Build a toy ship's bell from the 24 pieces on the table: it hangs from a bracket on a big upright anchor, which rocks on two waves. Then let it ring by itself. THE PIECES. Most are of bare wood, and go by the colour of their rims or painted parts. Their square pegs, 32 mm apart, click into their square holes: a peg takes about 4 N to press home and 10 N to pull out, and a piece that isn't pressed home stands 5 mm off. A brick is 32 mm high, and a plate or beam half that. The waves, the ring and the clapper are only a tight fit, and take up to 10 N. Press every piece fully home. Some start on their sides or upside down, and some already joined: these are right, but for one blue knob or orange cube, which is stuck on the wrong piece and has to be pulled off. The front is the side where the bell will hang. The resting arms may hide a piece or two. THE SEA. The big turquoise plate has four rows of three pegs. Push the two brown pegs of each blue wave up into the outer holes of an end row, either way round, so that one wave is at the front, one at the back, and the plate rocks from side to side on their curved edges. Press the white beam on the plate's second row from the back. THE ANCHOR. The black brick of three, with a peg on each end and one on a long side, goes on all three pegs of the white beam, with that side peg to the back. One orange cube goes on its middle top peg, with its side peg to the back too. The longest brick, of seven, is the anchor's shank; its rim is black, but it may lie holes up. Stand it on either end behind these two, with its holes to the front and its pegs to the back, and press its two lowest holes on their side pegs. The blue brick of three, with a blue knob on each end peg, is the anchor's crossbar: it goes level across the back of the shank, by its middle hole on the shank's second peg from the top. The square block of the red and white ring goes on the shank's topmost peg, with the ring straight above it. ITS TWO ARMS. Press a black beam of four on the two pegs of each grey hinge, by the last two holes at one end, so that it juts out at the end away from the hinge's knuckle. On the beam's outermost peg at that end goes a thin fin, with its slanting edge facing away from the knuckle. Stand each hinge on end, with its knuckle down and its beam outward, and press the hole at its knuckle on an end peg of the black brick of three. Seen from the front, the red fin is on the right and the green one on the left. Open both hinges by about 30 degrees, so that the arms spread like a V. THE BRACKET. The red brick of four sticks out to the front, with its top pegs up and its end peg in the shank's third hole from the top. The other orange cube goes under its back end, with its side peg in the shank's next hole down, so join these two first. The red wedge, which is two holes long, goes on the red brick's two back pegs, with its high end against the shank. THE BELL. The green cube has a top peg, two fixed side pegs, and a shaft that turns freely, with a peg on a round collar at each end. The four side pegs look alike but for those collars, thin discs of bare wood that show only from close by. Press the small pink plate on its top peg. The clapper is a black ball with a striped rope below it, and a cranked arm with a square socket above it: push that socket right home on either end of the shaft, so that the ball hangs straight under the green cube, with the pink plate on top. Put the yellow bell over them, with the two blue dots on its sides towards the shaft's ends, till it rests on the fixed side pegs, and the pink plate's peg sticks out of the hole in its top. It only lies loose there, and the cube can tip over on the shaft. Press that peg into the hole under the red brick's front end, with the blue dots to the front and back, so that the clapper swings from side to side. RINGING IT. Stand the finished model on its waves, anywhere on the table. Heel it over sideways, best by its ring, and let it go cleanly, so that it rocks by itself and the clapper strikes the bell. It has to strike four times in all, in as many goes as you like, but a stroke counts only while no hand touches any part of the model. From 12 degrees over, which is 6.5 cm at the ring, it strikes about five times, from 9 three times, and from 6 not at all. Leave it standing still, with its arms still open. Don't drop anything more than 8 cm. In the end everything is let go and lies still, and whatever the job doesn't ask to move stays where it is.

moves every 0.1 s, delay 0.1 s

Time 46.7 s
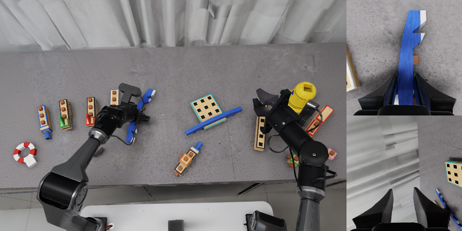C565 R558662345461529588488592464031 L459722358516587547595500468024

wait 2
R488494494500496494500 L502487499499499499490
R476489487500493488500 L503475499
R467490482499491484500 L513470498496496494490
R465492479499490483500 L523470497495493490490
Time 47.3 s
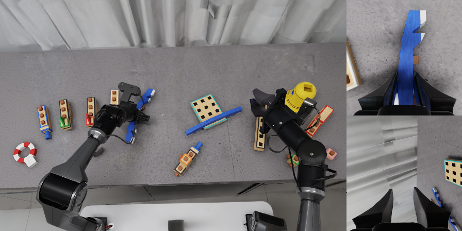C565 R553660343459532585497593463031 L459719358516587546595500468024

R468497480500491483500 L534477494491490485490
R471501481501492482500 L542484491488489482490
R471505482501492482500 L545488490486488481490
R473505485503493482500 L545490490486488481490
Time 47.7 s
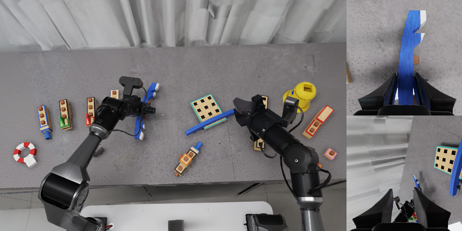C565 R539661335452543577520590462031 L468711358523588543597485479024

R474507487504493482500 L545489489486487480490
R475508488506493482500 L546488489485487480490
R476510490507493483500 L545487489485488480490
R477511492508493483500 L545487489486489481490
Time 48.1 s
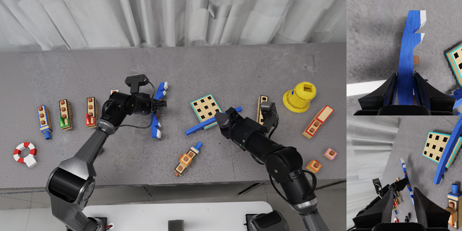C565 R527667327451555568543583464031 L480708357533587536594465497024

R485507498508496488500 L534490490489492485490
R486511501508497489500 L532490490490493486490
R485514502507497489500 L530489491490493486490
R484515503507496489500 L531488491490494487490
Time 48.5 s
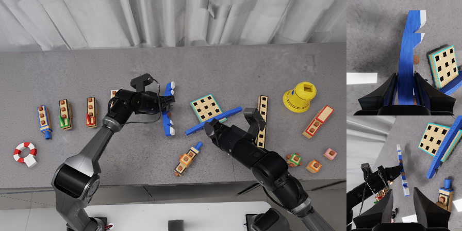C565 R520673321454560565556577469031 L490706356542585532588453510024

R489509505508497492500 L526489491492495489490
R492507509508497494500 L524490490493496490490
R493505512508498495500 L522490491493497490490
R493503513509498496500 L522490492494497490490
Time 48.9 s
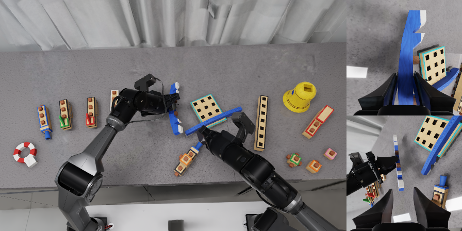C565 R516679320456564562563572471031 L495705355546583530583447519024

R494502512509498497500 L520489493495497491490
R494500512509498497500 L519489493495498492490
R494499512509498497500 L519488494496498492490
R495499512509498497500 L518489494496498492490
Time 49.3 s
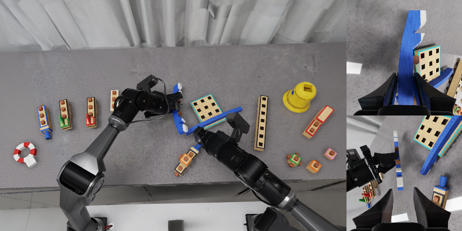C565 R514682321457565562565570471031 L499704354549582529579444524024

R495499511509498497500 L518489493496498492490
R496497510509498498500 L516489495496499492490
R498495509509498498500 L514489496497499493490
R499493509509498498500 L512489496498500494490
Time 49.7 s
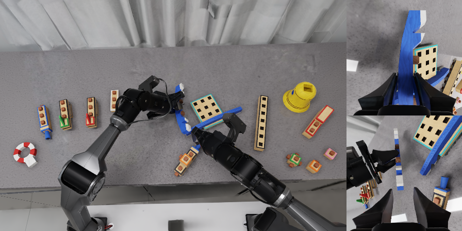C565 R513684321457566562566570472031 L501704354551581528577442528024

R499492509508498498500 L510490495498500495490
R499492509508498498500 L510490495499501495490
R500491509509498498500 L510490496499501495490
R500492508508498498500 L508491496499501496490
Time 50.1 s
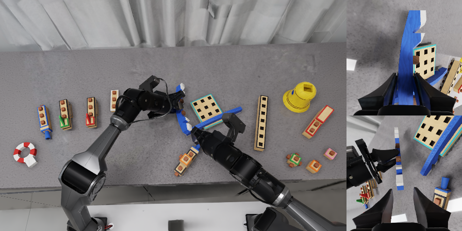C565 R512684322457565563566570473031 L502703354553580528575441529024

R501494505506499498500 L505494497
R502497503503500499500 L502497497
R502499501 L501500497
hold
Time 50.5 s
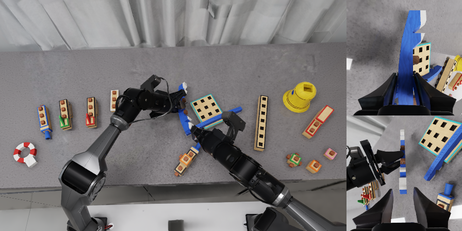C565 R512683324457562566568570478031 L504701353555579528574439529024

hold
hold
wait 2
R497504507501500499500
R493509515502499499500
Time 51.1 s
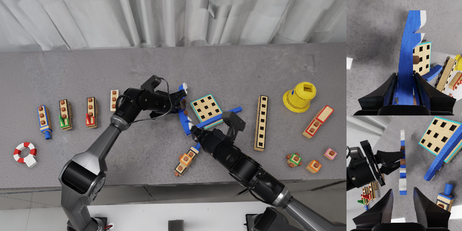C565 R512683324457562566567571478031 L504701353555579527574439529024

R490514520
R488518522
R488518521
R489517519
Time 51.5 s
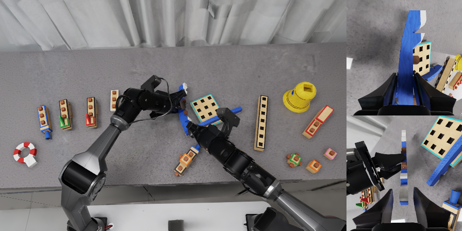C565 R509687329457561567568571479031 L504701353555579527574439529024

R492511514
R494508511
R495507510
R495506510
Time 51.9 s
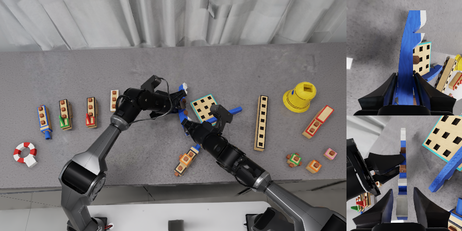C565 R506692334457561566569570480031 L504701353555579527574439529024

R495504509
R496502507
R497500507
R497499508
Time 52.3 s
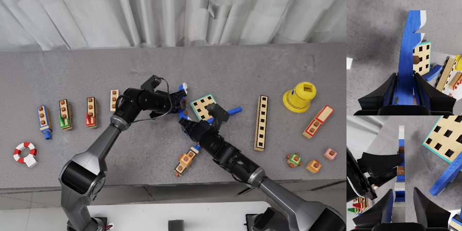C565 R505695336457562566569569480031 L504701353555579527574439529024

R497499508
R498497506
R498495505
R499493504
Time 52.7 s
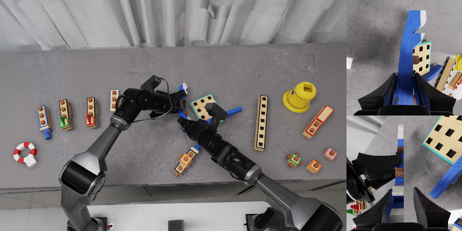C565 R504697337458562566569569479031 L504701353555579527574439529024

R499493503
R500493502
R500493502
R500493502501501502468
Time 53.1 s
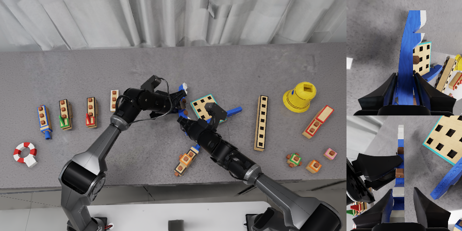C565 R504697338458562566569569479031 L504701353555579527574439529024

R500493502501501502468
R501495501501501501483
R502497501500500500487
R502497501500500500487
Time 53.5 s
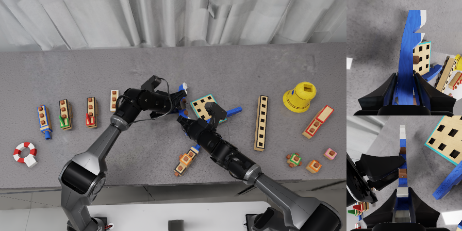C565 R503696338457561566568570480014 L504701353555579527574439529024

R502497501501500500487
R502498500
R501498500
R501498500
